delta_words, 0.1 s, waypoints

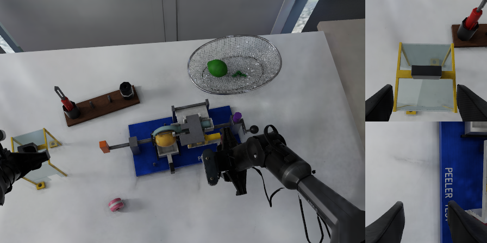R 101 790 226, -30 95 11, -21 -18 96, 43. L -386 698 222, -20 79 58, 95 1 32, 65. Camera 893, 0 91 41, 100 0 0

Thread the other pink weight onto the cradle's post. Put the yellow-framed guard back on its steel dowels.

R left 63 down 6 near 39 tipaway 12 ccw 28 tipright 14 close 1 L right 1 tipaway 0
